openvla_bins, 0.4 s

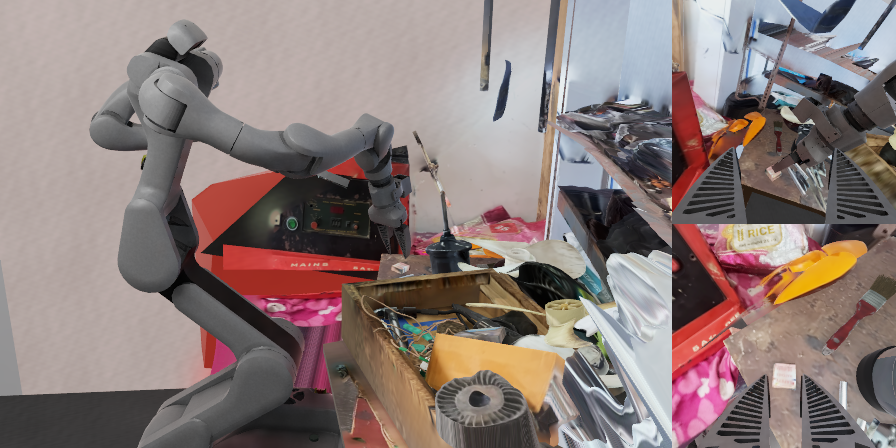R 174 74 2117, 24 78 58, 76 22 -61, 41. L 25 -112 2109, 93 38 0, 0 2 -100, 119. Camera 858, 0 -94 -34

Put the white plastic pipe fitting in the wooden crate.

131 126 74 124 148 122 98 128 128 128 128 128 128 252
